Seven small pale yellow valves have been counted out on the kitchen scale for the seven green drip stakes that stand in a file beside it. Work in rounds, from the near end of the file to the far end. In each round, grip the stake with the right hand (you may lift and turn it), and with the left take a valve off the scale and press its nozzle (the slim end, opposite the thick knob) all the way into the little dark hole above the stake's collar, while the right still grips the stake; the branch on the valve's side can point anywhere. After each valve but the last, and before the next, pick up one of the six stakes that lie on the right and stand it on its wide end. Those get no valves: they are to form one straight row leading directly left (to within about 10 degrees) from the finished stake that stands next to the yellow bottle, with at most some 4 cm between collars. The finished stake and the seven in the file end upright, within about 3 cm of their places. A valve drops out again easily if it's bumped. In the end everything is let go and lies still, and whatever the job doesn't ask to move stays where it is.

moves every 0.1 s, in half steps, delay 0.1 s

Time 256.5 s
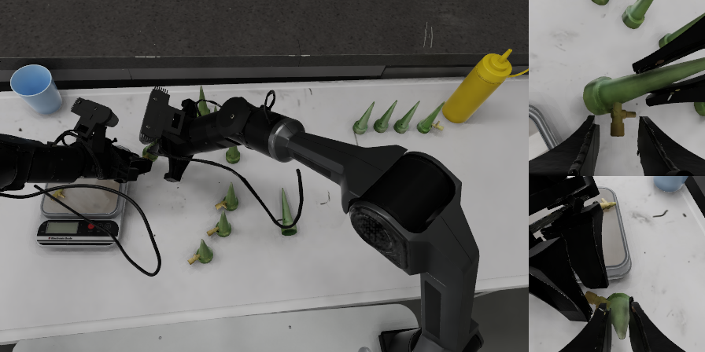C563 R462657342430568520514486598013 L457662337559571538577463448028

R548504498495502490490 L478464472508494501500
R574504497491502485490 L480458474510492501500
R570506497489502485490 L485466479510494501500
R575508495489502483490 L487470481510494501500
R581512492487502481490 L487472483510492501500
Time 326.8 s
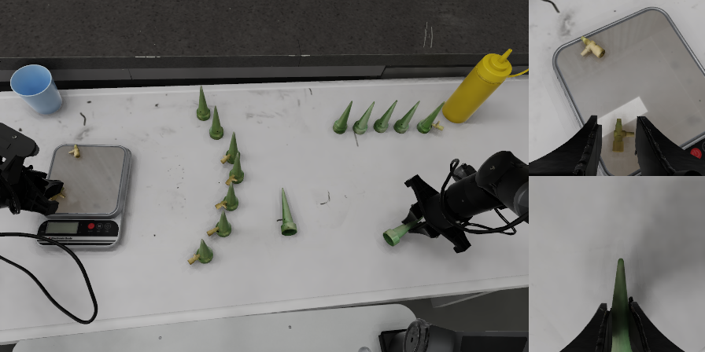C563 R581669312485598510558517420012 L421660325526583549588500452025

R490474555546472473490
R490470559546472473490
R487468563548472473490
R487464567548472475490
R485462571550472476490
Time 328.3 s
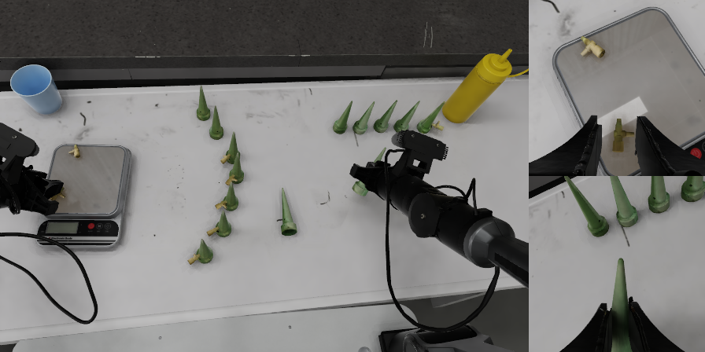C563 R563657337494569572596525485012 L421660325526583549588500452025

R455428601566478481490
R448430603568476479490
R444430608570478479490
R440424612574478481490
R440424610573480485490
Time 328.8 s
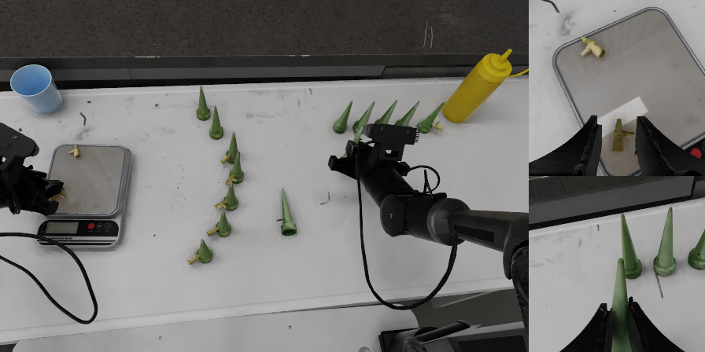C563 R555658350490552585599513504012 L421660325526583549588500452025

R442426604571482489490
R453442595559486492490
R462458585546488495490
R471448564540492501490
R476448558536494503490
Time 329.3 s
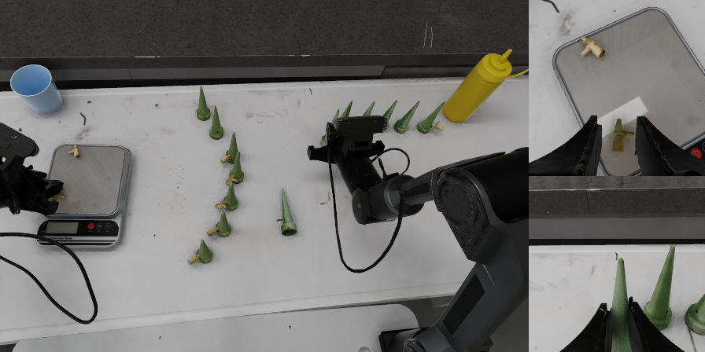C563 R548664363486539591599501514012 L421660325526583549588500452025

R480446557534496504490
R480452557532496504490
R483454545528496504490
R485462537524496504490
R488468529522496504490
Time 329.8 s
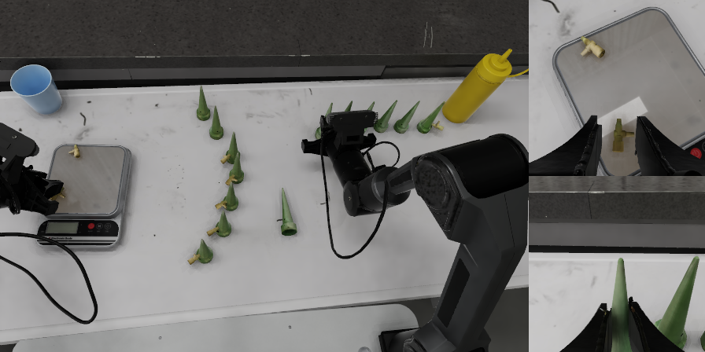C563 R546666369486534593599500515012 L421660325526583549588500452025

R490474527520496503490
R490478523518496503490
R490484521514496503490
R493484520514496503490
R493488516512496503490
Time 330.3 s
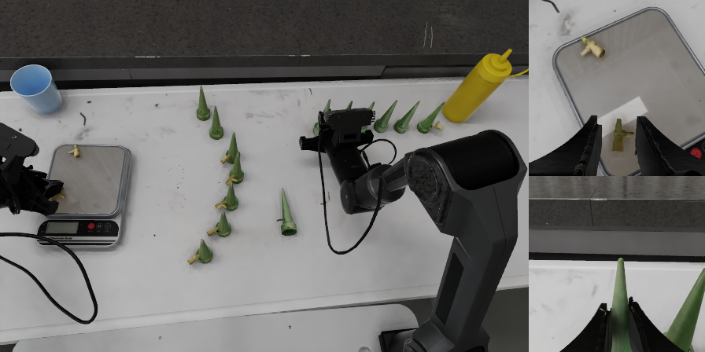C563 R545666371485530594599500515012 L421660325526583549588500452025

R495494512510498503490
R495494510510498503490
R495494508508498503490
R495492508506498502490
R495494508506498502490
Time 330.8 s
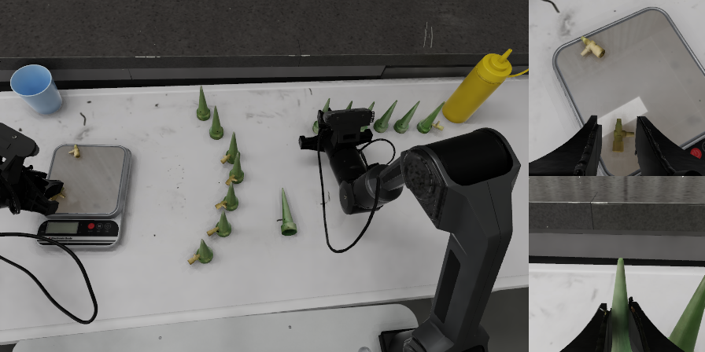C563 R545666372485528595599500516012 L421660325526583549588500452025

R496494506506498502490
R496492506506498502490
R496492506506498502490
R495494508506498502490
R496494506506498502490
R496492506506498502490
R496492506506498502490
R495492508506498502490
R496492506506498502490
R496492506506498502490
R495492508506498502516
R496494506506498502516
R496492506506498502512
R493454516518498505500
R490434523524498506500
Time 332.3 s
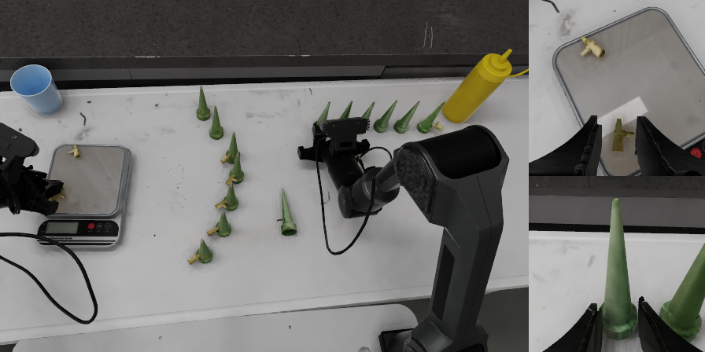C563 R546674369486537592599499516026 L421660325526583549588500452025

R492438522524498506500
R495448520520500505500
R499460510514500503500
R502476498508500503500
R506480478
